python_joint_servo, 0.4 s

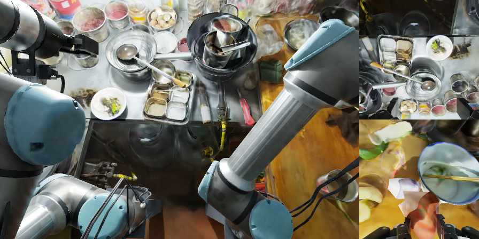R joints 54 -46 89 -148 -114 -142, 614 -639 178, -6 -46 -89, -97 -19 16, 41. L joints 72 -126 112 -103 -82 -15, 373 281 600, 46 0 -89, 1 100 1, 87. Camera 48 16 988, 38 2 -93, 3 -100 -1
right.servo_j([0.941, -0.795, 1.548, -2.577, -1.983, -2.485])
right.gripper.move(0.041)
left.servo_j([1.265, -2.200, 1.960, -1.790, -1.426, -0.259])
left.gripper.move(0.087)

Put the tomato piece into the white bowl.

right.servo_j([0.943, -0.807, 1.547, -2.563, -1.984, -2.484])
right.gripper.move(0.040)
